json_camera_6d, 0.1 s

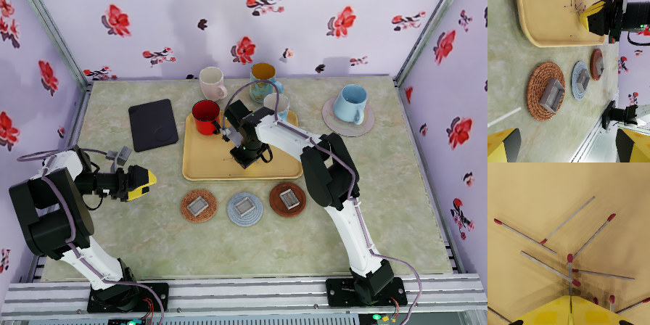R 6 -5 1089, -13 40 91, 73 -58 36, 0. L -257 60 936, 85 6 52, 49 -40 -77, 68. Camera 955, 0 -51 -86
{"right": {"position": [0.006, -0.005, 1.089], "rotation": [-0.672, -0.709, 0.215, 0.729, -0.581, 0.362], "gripper": 0.000}, "left": {"position": [-0.257, 0.060, 0.936], "rotation": [-0.161, -0.917, 0.366, 0.493, -0.396, -0.775], "gripper": 0.068}}

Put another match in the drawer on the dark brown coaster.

{"right": {"position": [0.006, -0.013, 1.055], "rotation": [-0.672, -0.722, 0.165, 0.723, -0.591, 0.358], "gripper": 0.000}, "left": {"position": [-0.257, 0.060, 0.936], "rotation": [-0.161, -0.917, 0.366, 0.493, -0.396, -0.775], "gripper": 0.068}}
